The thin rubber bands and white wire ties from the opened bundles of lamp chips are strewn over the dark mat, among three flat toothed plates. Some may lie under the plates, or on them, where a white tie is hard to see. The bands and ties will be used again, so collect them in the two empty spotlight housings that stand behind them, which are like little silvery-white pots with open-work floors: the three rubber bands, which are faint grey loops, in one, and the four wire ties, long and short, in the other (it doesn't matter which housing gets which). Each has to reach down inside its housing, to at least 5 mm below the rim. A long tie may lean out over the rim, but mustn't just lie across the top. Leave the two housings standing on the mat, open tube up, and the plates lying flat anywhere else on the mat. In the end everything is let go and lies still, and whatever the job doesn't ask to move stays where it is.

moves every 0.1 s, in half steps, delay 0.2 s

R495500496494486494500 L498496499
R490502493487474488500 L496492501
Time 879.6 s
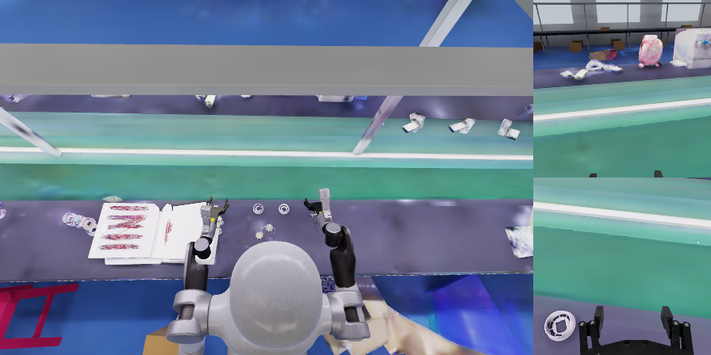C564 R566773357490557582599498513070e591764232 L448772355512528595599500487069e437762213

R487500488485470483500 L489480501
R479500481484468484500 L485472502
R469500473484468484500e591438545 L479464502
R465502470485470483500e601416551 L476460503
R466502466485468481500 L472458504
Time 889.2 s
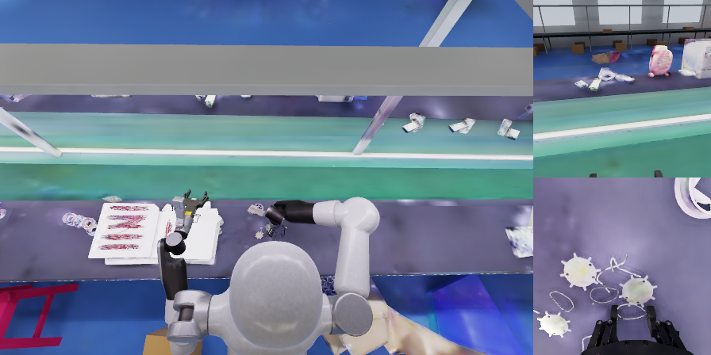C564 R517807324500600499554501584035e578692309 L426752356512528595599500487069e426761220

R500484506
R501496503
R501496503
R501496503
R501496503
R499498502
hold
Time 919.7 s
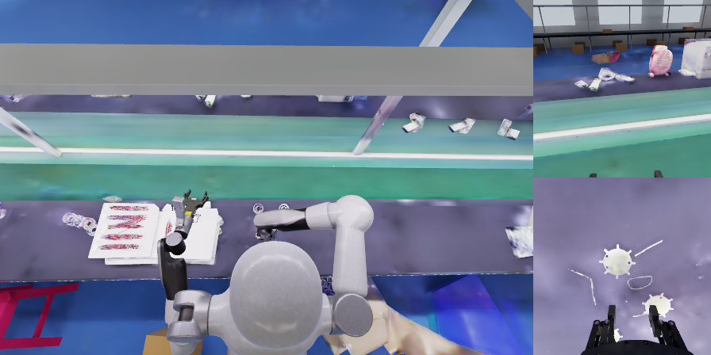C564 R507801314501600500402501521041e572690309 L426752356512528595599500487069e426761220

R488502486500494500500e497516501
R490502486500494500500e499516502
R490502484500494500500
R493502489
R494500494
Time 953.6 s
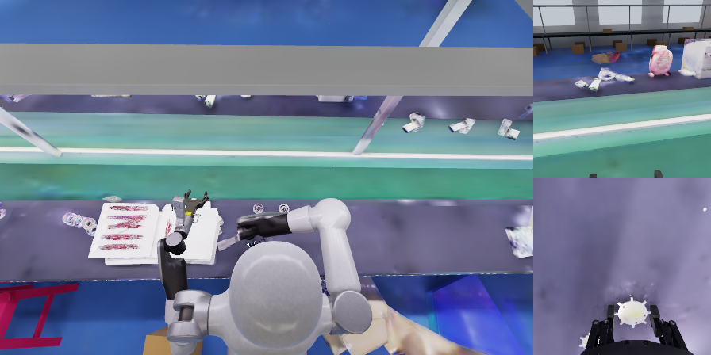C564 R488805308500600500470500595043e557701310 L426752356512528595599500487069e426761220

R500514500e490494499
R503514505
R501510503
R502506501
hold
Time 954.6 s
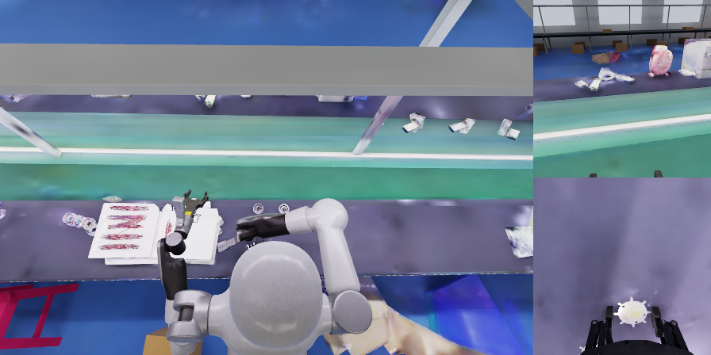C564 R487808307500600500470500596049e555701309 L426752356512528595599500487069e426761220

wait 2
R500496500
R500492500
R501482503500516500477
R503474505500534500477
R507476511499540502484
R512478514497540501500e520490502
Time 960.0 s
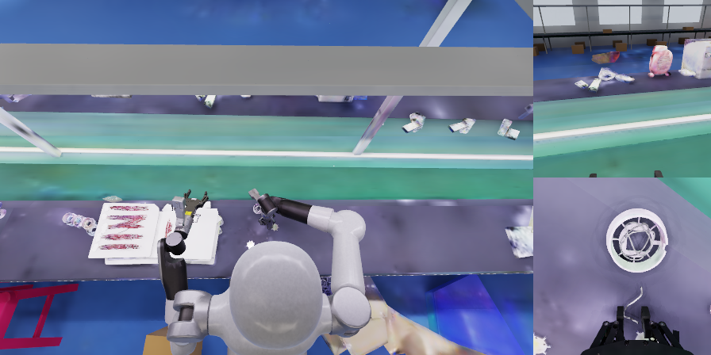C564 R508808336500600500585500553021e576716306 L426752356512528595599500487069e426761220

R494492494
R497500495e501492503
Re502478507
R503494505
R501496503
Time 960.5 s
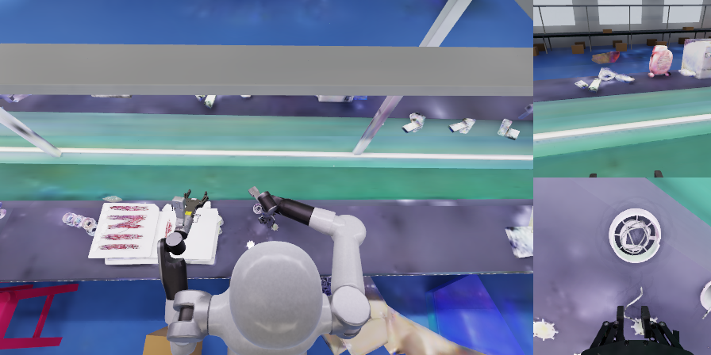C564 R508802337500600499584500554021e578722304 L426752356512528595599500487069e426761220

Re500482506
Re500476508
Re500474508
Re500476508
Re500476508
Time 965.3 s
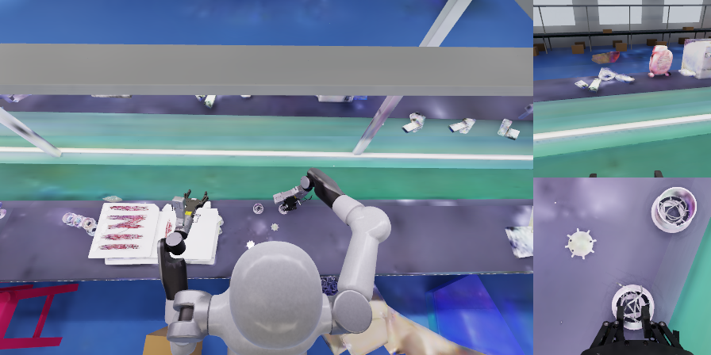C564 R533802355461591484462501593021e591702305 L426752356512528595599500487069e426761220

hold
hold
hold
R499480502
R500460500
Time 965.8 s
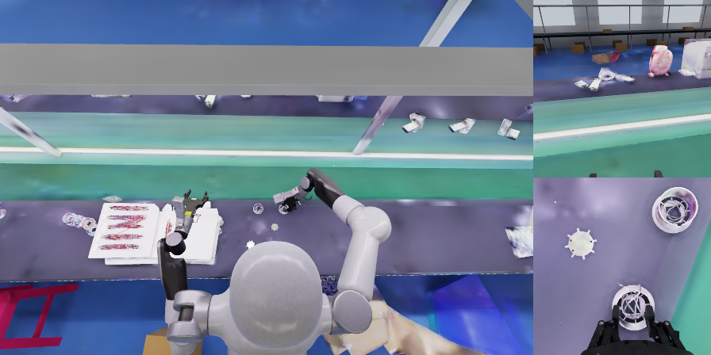C564 R533802354461591484462500593031e591701305 L426752356512528595599500487069e426761220

R499422504502500492538
R498396508507500483538
R491422522509498484527
R490464526507498490508
R489490522504498493500
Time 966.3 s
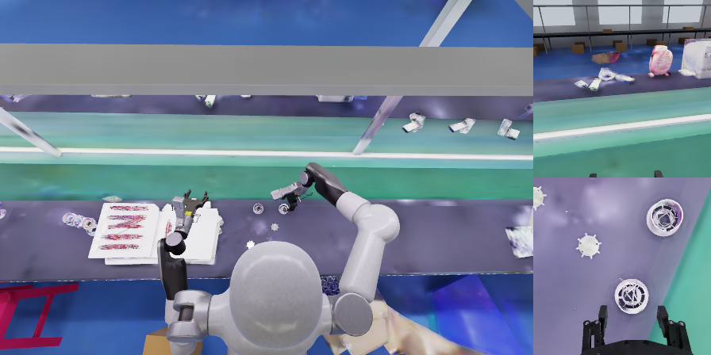C564 R533787355468594486463501593064e592693304 L426752356512528595599500487069e426761220

R493494517502500494500
R495496515
R494496513501500496500
R492496512501498496500
R492496512502498494500
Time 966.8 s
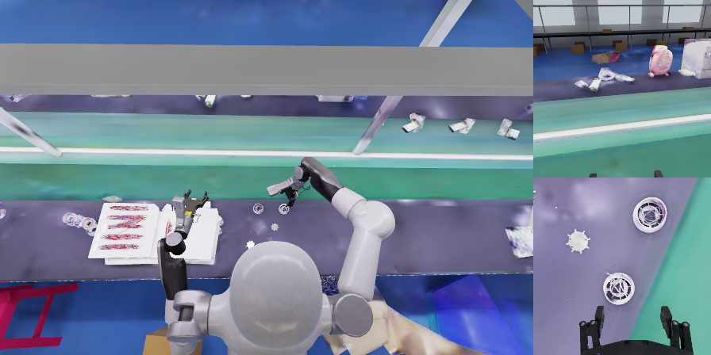C564 R531784360473596489463500593068e588690306 L426752356512528595599500487069e426761220

R495496511e480486504
R496498505e489486503
R501498504
hold
hold
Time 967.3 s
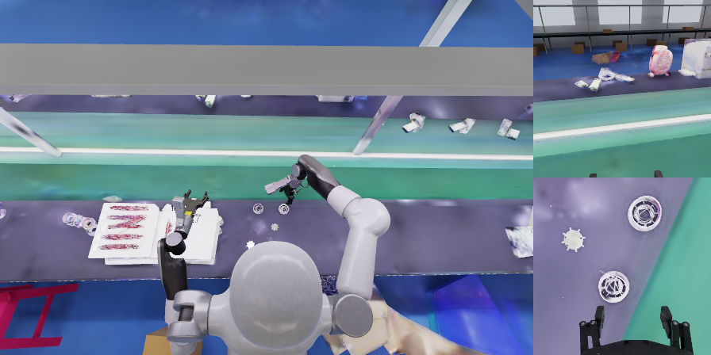C564 R530783362476597489462501593068e584689307 L426752356512528595599500487069e426761220

hold
hold
hold
hold
hold
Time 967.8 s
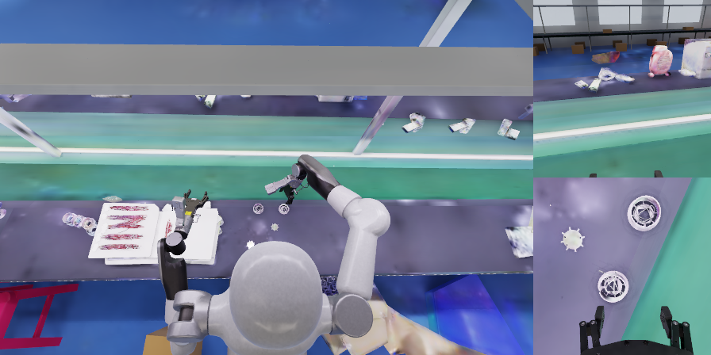C564 R530783363476597490462501593068e584689307 L426752356512528595599500487069e426761220

hold
hold
hold
hold
hold
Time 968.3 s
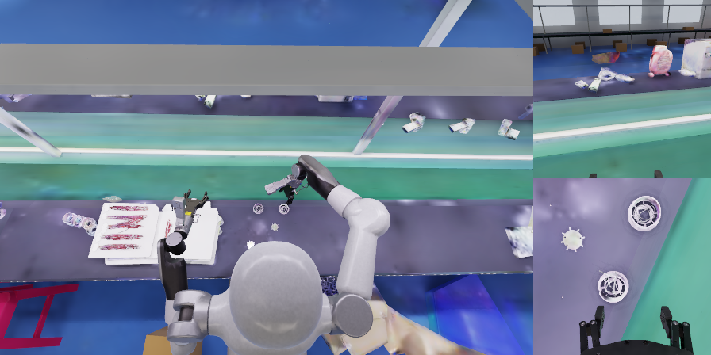C564 R530783362476597490462501592068e584689307 L426752356512528595599500487069e426761220

hold
hold
hold
hold
hold
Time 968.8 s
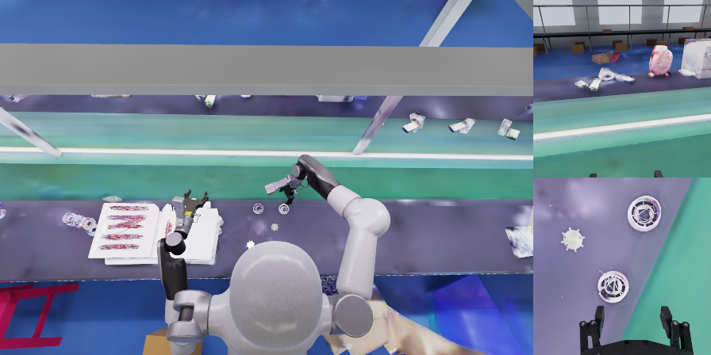C564 R530783362476597489462501592068e584689307 L426752356512528595599500487069e426761220

done
